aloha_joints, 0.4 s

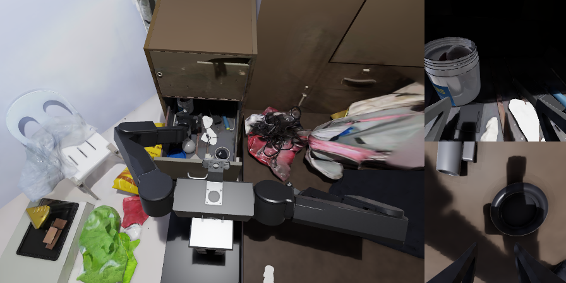R joints -54 102 115 -126 -51 -1 39, 93 -421 79, 1 0 -100, 65 -76 0, 43. L joints 68 -36 -106 94 106 45 25, 568 158 134, 93 -19 -33, -17 -98 8, 99. Camera -197 -2 1278, 46 2 -89, 7 -100 1
[1.194, -0.624, -1.845, 1.634, 1.853, 0.778, 0.443, 0.99, -0.938, 1.775, 2.012, -2.192, -0.889, -0.020, 0.678, 0.43]

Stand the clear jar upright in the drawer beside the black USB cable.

[1.246, -0.600, -1.928, 1.598, 1.938, 0.837, 0.571, 0.99, -0.938, 1.775, 2.012, -2.192, -0.889, -0.020, 0.678, 0.44]
